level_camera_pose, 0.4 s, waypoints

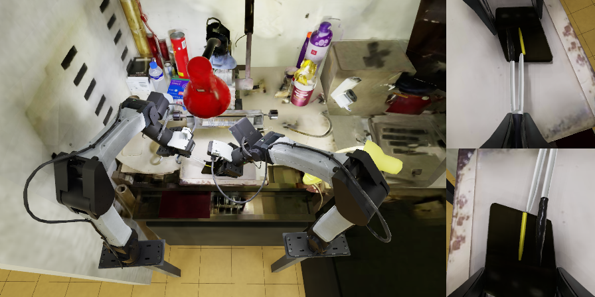R -27 730 382, -66 75 4, 8 2 100, 50. L -137 689 414, 57 81 -10, -35 13 -93, 8. Camera 855, -2 85 53, 100 2 0
R493683345434575504508502600050 L466672353557581490465513407008

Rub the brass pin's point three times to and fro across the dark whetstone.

R493682345434575504508502600007 L470672353558581489465512407000
